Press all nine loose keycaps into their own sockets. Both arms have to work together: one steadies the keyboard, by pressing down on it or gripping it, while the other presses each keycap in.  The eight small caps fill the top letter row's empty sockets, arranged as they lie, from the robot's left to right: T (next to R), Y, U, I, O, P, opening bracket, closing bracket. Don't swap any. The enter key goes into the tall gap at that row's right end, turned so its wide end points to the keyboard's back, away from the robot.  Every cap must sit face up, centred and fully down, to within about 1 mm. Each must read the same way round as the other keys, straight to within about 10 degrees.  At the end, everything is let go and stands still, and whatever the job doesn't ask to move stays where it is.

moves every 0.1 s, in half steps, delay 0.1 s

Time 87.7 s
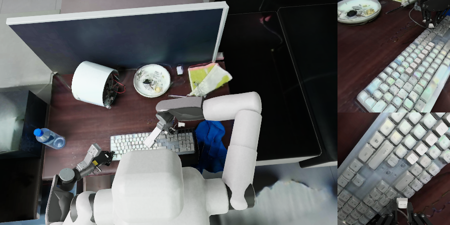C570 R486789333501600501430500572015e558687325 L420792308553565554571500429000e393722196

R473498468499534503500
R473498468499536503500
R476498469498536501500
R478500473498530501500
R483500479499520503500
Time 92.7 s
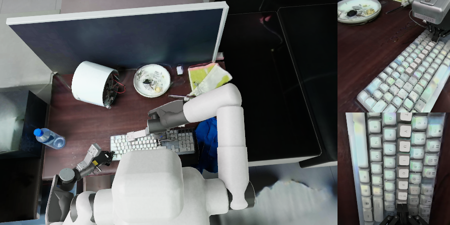C570 R476792322500600500491500600000e538675327 L420792308553565554571500430000e393722196

R514482512500466500540
R526492520500462500539
R531496522502462499519e520482496
R538498528501462497507e529492496
R537500521498464501500
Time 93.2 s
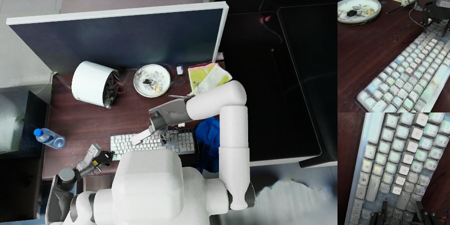C570 R480789326500600500460500592047e540668325 L420792308553565554571500430000e393722196

R541498530500464500500
R546496533499462498500
R546496537502462499500e544502497
R548498541502464499500e556514498
R540500529498466501500
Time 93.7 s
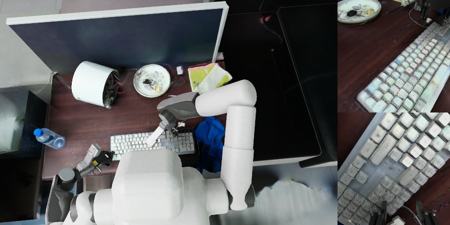C570 R490789333501600501432500573048e545665324 L420792308553565554571500430000e393722196

R541500530500464500500
R543498534500464500500e545512494
R537496532500468500500e552524495
R518498516499484503500
R514498512500484500500
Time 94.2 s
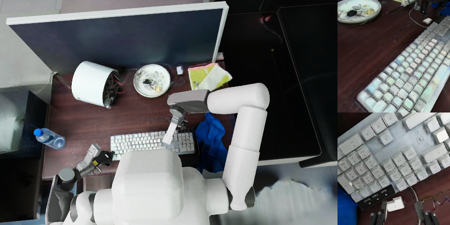C570 R500789341500600500410500545048e556668323 L420792308553565554571500430000e393722196

R517498515500478500500e532522498
R520498516500480500500e542532496
R508502508499488503500
R504504505499488503500
R508506508499484503500e521524498
